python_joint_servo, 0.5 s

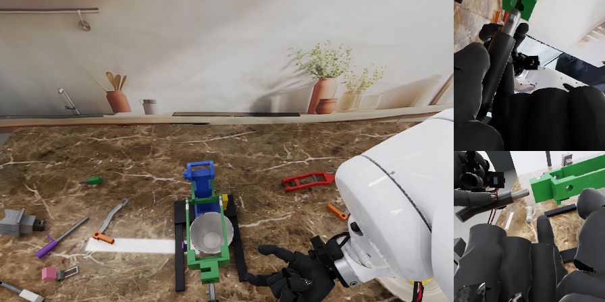R joints -6 -103 -119 -77 -177 25 81, 349 -69 101, 51 86 3, 71 -43 56, 39, tips -3 -122 203, 10 -170 194, -25 -133 94, -8 -135 88, 8 -125 80. L joints 83 -41 -16 -98 125 43 33, 255 8 97, 59 -54 -60, 10 -69 71, 18, tips -4 136 197, 4 157 187, -23 131 94, -13 128 84, 4 124 76. Camera 160 -10 625, 69 0 -73, 0 -100 0
right.servo_j([-0.110, -1.795, -2.069, -1.349, -3.092, 0.432, 1.418])
right.gripper.move(0.039)
right.move_thumb(-0.003, -0.122, 0.203)
right.move_index(0.010, -0.170, 0.194)
right.move_middle(-0.025, -0.133, 0.094)
right.move_ring(-0.008, -0.135, 0.088)
right.move_little(0.008, -0.125, 0.080)
left.servo_j([1.444, -0.707, -0.272, -1.702, 2.188, 0.758, 0.570])
left.gripper.move(0.018)
left.move_thumb(-0.004, 0.136, 0.197)
left.move_index(0.004, 0.157, 0.187)
left.move_middle(-0.023, 0.131, 0.094)
left.move_ring(-0.013, 0.128, 0.084)
left.move_little(0.004, 0.124, 0.076)

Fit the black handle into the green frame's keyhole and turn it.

right.gripper.move(0.042)
right.move_thumb(-0.002, -0.122, 0.203)
right.move_index(0.011, -0.169, 0.194)
left.servo_j([1.465, -0.710, -0.308, -1.697, 2.189, 0.744, 0.588])
left.gripper.move(0.000)
